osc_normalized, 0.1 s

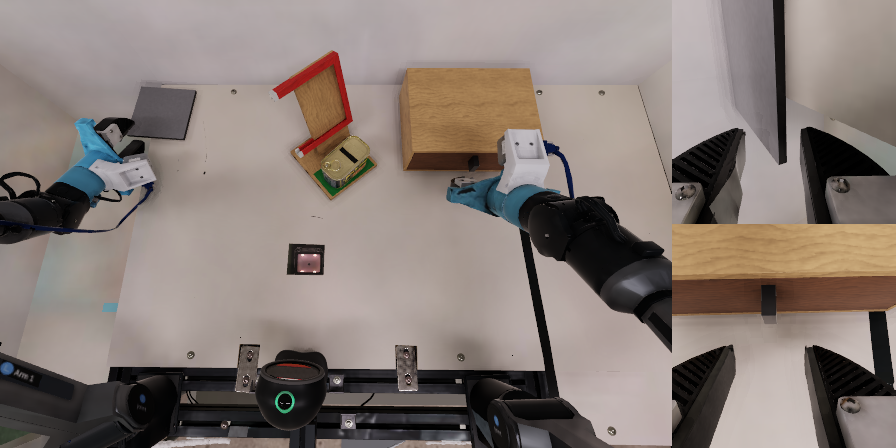R 370 -284 63, 57 -1 -82, -1 -100 1, 48. L 505 417 13, 89 -6 -46, -46 4 -89, 37. Camera 142 -26 585, 28 1 -96, 0 -100 -1

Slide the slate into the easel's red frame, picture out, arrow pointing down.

[0.000, 0.000, 0.000, 0.000, 0.000, 0.000, -0.02, 0.012, 0.000, -0.001, 0.000, 0.000, 0.000, 0.23]
